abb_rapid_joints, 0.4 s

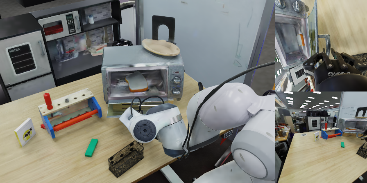R joints -15 -28 18 -163 -76 160 18, 445 -17 76, 58 -43 -69, -55 41 -72, 32. Camera -163 508 915, 59 -50 -63, -65 -76 0
MoveAbsJ [-15.1,-28.2,18.3,-163.4,-75.6,159.8,17.6], vmax, fine, tool0;
g_MoveTo 31.7;

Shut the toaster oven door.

MoveAbsJ [-15.1,-28.3,18.3,-163.6,-75.6,159.8,17.6], vmax, fine, tool0;
g_MoveTo 21.9;
